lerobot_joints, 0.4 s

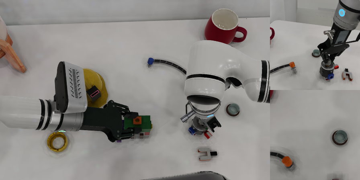R joints 61 95 -143 -84 55 88 135, 327 -181 75, 12 -22 -97, -88 -47 0, 15. L joints -33 -95 123 69 -110 -55 80, 319 -2 134, 2 -82 -57, -100 -7 7, 31. Camera 98 21 775, 43 -5 -90, -12 -99 0
{"right_j1.pos": 61.0, "right_j2.pos": 95.4, "right_j3.pos": -143.4, "right_j4.pos": -84.0, "right_j5.pos": 54.9, "right_j6.pos": 88.1, "right_j7.pos": 134.9, "right_grip.pos": 25, "left_j1.pos": -33.0, "left_j2.pos": -95.1, "left_j3.pos": 122.5, "left_j4.pos": 68.6, "left_j5.pos": -109.7, "left_j6.pos": -55.3, "left_j7.pos": 80.5, "left_grip.pos": 51}

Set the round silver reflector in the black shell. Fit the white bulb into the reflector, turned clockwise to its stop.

{"right_j1.pos": 60.5, "right_j2.pos": 95.9, "right_j3.pos": -144.0, "right_j4.pos": -83.1, "right_j5.pos": 54.3, "right_j6.pos": 87.3, "right_j7.pos": 134.5, "right_grip.pos": 0, "left_j1.pos": -33.0, "left_j2.pos": -95.1, "left_j3.pos": 122.5, "left_j4.pos": 68.6, "left_j5.pos": -109.7, "left_j6.pos": -55.3, "left_j7.pos": 80.5, "left_grip.pos": 52}
